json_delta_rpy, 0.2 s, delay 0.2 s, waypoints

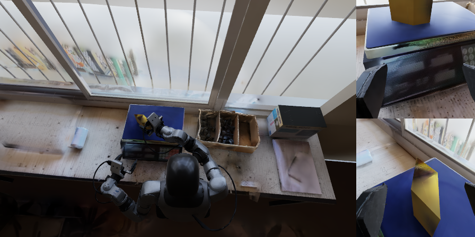R 352 199 235, 58 75 -32, 78 -62 -1, 80. L 166 282 170, 90 -35 -27, -35 -94 3, 80. Camera -94 26 1112, 47 1 -89, 2 -100 0

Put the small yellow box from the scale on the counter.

{"right": {"position": {"x": 9.7, "y": 10.8, "z": -20.2}, "rotation": {"roll": -1.0, "pitch": 0.5, "yaw": 0.2}}, "left": {"position": {"x": 0.0, "y": -0.1, "z": 0.1}}}
